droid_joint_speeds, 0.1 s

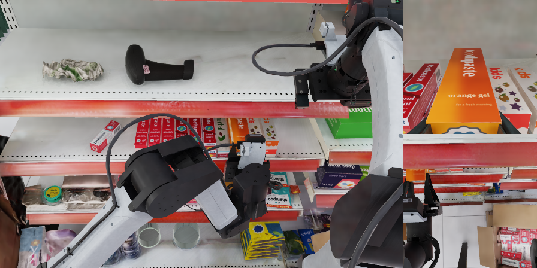R joints -12 77 98 -84 -5 -10, 274 -273 307, 47 -1 -88, -1 -100 1, 97. L joints -61 141 71 72 -62 3, 380 -154 85, 100 1 2, 1 -100 -1, 42. Camera -223 -16 702, 72 -4 -69, -4 -100 2

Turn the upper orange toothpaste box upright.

[0.00, 0.00, 0.00, 0.00, 0.00, 0.00, 0.00, 0.07, 0.19, 0.11, 0.09, 0.07, 0.01, 0.63]
